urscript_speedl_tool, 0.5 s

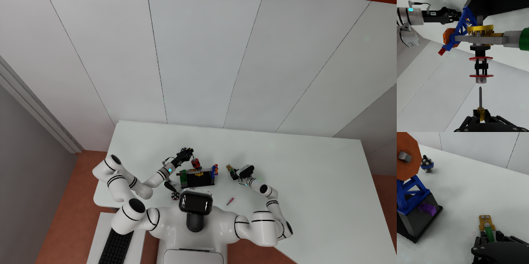R 258 1407 543, -38 71 59, 84 0 55, 24. L -14 1153 564, 66 15 73, -67 56 49, 13. Camera 1423, 2 86 51, 100 -3 0

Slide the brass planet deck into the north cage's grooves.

speedl(in_tool([0.000, 0.001, 0.001, -0.01, -0.01, 0.01]), a=5) # right
rq_move(255) # right
speedl(in_tool([0.000, 0.000, 0.000, 0.00, 0.00, 0.00]), a=5) # left
rq_move(255) # left
